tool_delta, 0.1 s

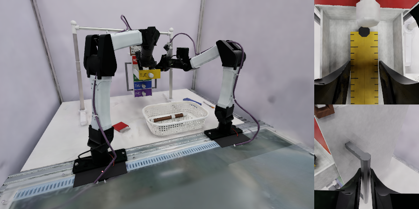R -9 170 1000, -89 -1 45, 45 0 89, 12. L -69 165 873, -19 58 79, 95 -11 31, 43. Camera 456, 0 40 91, 100 0 0

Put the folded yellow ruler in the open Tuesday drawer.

R500500500500500500488 L499499499501499500457
